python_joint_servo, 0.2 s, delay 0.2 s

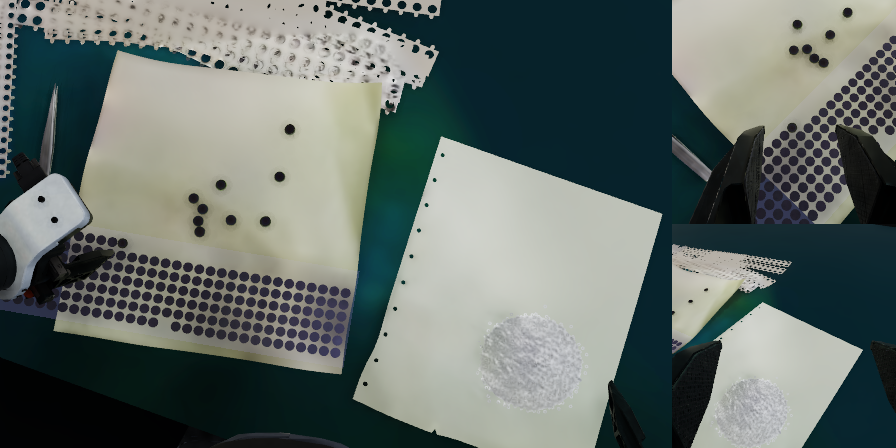R joints 22 -20 -68 -36 32 43 74, 166 -275 175, 88 40 -27, 39 -92 -6, 82. L joints -9 62 13 -21 -13 54 -68, 259 216 92, 39 -47 -79, -77 -64 -1, 40. Camera 103 -18 960, 21 2 -98, 8 -100 0
right.servo_j([0.389, -0.353, -1.183, -0.621, 0.550, 0.752, 1.288])
right.gripper.move(0.082)
left.servo_j([-0.151, 1.076, 0.220, -0.366, -0.226, 0.935, -1.190])
left.gripper.move(0.040)

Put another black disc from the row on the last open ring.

left.servo_j([-0.066, 1.064, 0.316, -0.355, -0.242, 0.867, -1.228])
